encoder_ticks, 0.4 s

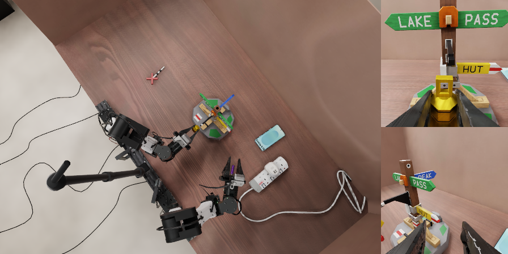R joints -20 89 24 73 -67 11, 349 -210 218, 69 73 4, 73 -68 -8, 33. L joints -64 115 33 84 -70 6, 303 -1 150, 99 11 1, 11 -99 -5, 24. Camera 181 -132 1406, 8 12 -99, 81 -58 0
1820,3059,2323,2873,1286,2172,33,1315,3356,2424,3000,1250,2113,24

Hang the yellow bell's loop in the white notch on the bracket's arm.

1820,3059,2323,2873,1286,2172,33,1315,3343,2444,2993,1255,2116,13
